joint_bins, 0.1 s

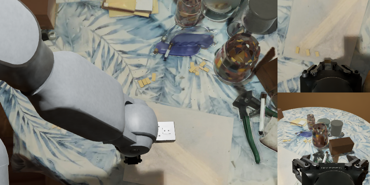R joints -121 72 70 136 20 -31 -37, 306 -330 186, 80 23 -56, 28 -96 1, 102. L joints 142 84 -63 -113 -107 33 -11, 280 49 30, -1 1 -100, -100 -7 1, 19. Camera 136 31 1041, 29 0 -96, 1 -100 0

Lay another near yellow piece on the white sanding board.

128 128 128 128 128 128 128 255 130 129 127 129 126 128 126 11
